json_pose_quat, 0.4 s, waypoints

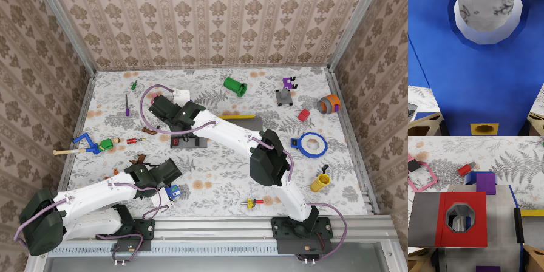R 371 95 171, 71 0 -70, 1 -100 1, 56. L 156 208 57, 41 13 -90, -50 86 -10, 48. Camera -158 1 948, 49 3 -87, 0 -100 -3
{"right": {"position": [0.371, 0.095, 0.171], "rotation": [0.002, 0.923, 0.005, 0.384], "gripper": 0.056}, "left": {"position": [0.156, 0.208, 0.057], "rotation": [0.219, -0.265, 0.939, 0.010], "gripper": 0.048}}

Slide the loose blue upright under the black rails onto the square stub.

{"right": {"gripper": 0.015}, "left": {"position": [0.176, 0.190, 0.090], "rotation": [0.287, -0.405, 0.865, -0.075], "gripper": 0.003}}
